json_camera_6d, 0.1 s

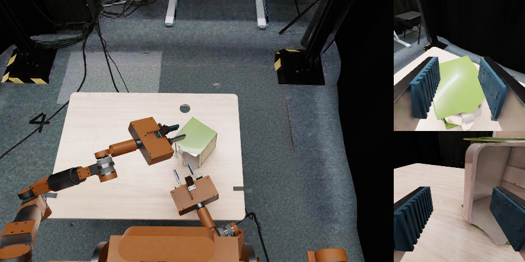R -55 155 1248, -40 -72 57, 91 -35 20, 53. L -67 5 1148, 77 -23 59, 52 76 -40, 37. Camera 1274, 0 -47 -88
{"right": {"position": [-0.055, 0.155, 1.248], "rotation": [-0.061, -0.598, -0.799, 0.914, -0.355, 0.196], "gripper": 0.053}, "left": {"position": [-0.067, 0.005, 1.148], "rotation": [0.357, -0.615, -0.703, 0.522, 0.755, -0.396], "gripper": 0.037}}

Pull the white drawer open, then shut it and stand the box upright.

{"right": {"position": [-0.057, 0.144, 1.255], "rotation": [-0.061, -0.598, -0.799, 0.914, -0.355, 0.195], "gripper": 0.047}, "left": {"position": [-0.067, 0.005, 1.148], "rotation": [0.357, -0.615, -0.703, 0.522, 0.755, -0.396], "gripper": 0.037}}
